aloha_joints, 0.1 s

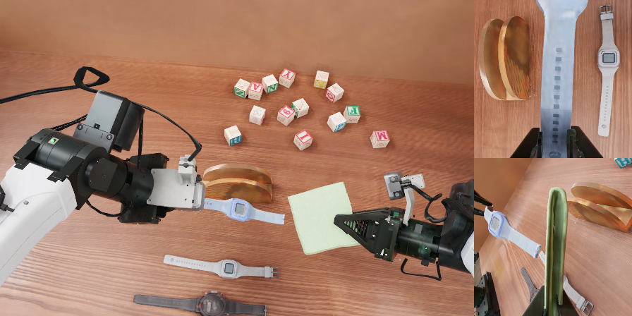R joints -19 91 54 -50 -70 -35, 302 -181 180, 32 89 -34, 50 -46 -73, 5. L joints -15 86 71 -55 26 73, 301 94 195, 19 -50 -84, -98 -1 -22, 16. Camera 40 -17 805, 50 3 -87, 10 -99 2
[-0.266, 1.506, 1.242, -0.961, 0.447, 1.276, 0.17, -0.325, 1.583, 0.948, -0.872, -1.230, -0.620, 0.06]

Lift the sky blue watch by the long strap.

[-0.266, 1.506, 1.243, -0.961, 0.447, 1.276, 0.00, -0.337, 1.591, 0.978, -0.883, -1.257, -0.651, 0.00]
